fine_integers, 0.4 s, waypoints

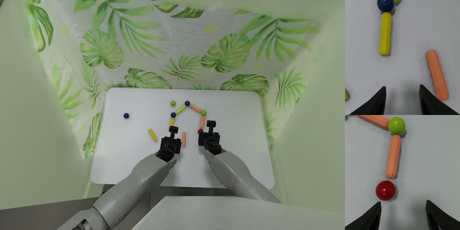R 430 -118 66, 61 -5 -79, -9 -100 0, 54. L 400 70 65, 59 -13 -79, -22 -98 0, 41. Base. Head 0 66. Camera 159 63 984, 39 1 -92, 0 -100 -1
43038,-11758,6614,29407,-1291,10160,5423,40014,7043,6472,28921,-3146,9817,4062,0,0,0,8,11532

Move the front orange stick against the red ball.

36560,-16510,7192,30079,1346,10148,5534,39056,1130,6506,28973,-2901,9844,4156,-1,1,-1,0,11546
